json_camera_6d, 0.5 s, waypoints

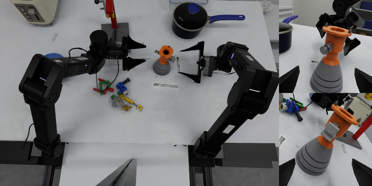R 181 -133 777, -96 -9 27, 4 -98 -20, 87. L 14 -164 757, 99 1 10, 4 88 -47, 73. Camera 769, 1 -31 -95
{"right": {"position": [0.181, -0.133, 0.777], "rotation": [-0.282, 0.179, -0.942, 0.035, -0.980, -0.197], "gripper": 0.087}, "left": {"position": [0.014, -0.164, 0.757], "rotation": [0.093, -0.467, -0.879, 0.041, 0.884, -0.465], "gripper": 0.073}}

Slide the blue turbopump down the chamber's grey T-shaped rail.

{"right": {"position": [0.181, -0.133, 0.777], "rotation": [-0.282, 0.180, -0.942, 0.034, -0.980, -0.197], "gripper": 0.088}, "left": {"position": [-0.079, -0.128, 0.759], "rotation": [0.324, -0.768, -0.553, 0.597, 0.619, -0.510], "gripper": 0.074}}
